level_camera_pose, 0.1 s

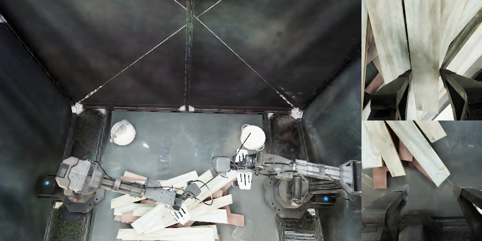R 209 1044 227, -26 97 0, 2 1 100, 62. L -18 1135 97, 11 99 -9, 58 -14 -80, 40. Camera 1251, 0 91 41, 100 0 0
R552761307474597500502501600062 L496784274511599491558486420040

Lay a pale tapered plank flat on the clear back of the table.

L497780273514599490558484420028
